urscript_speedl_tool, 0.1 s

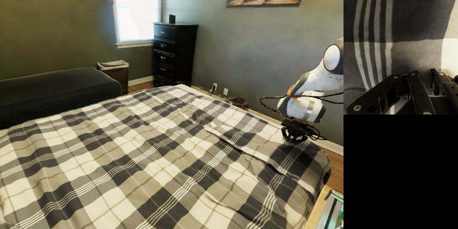R 725 636 761, 1 100 -1, -64 1 77, 18. Camera 721, 2 52 86, 100 -4 0

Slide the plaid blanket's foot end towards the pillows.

speedl(in_tool([0.120, -0.003, 0.001, 0.00, 0.00, 0.00]), a=5)
rq_move(255)
